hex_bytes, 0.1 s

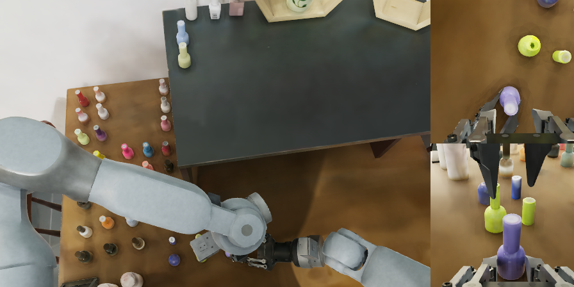R 46 976 129, -88 47 7, 9 1 100, 29. L 37 889 129, 0 100 0, -49 0 87, 39. Camera 995, 0 91 42, 100 0 0

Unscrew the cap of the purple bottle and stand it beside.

8027FF804800800800FFF7F98027F97F480280E9B9
